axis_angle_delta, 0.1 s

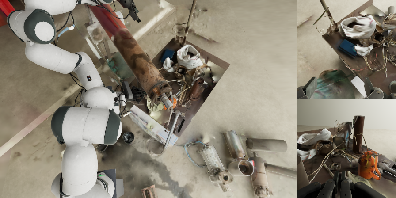R 328 240 143, 92 22 -31, 23 -97 0, 9. L 339 662 405, 49 1 -87, 3 -100 0, 89. Camera 273 -294 1137, 6 44 -90, 99 -14 0

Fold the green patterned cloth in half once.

right position: 0.0 0.1 -0.1; rotation: -0.06 0.59 -0.81 0.1; gripper: 0.0
left gripper: 8.9
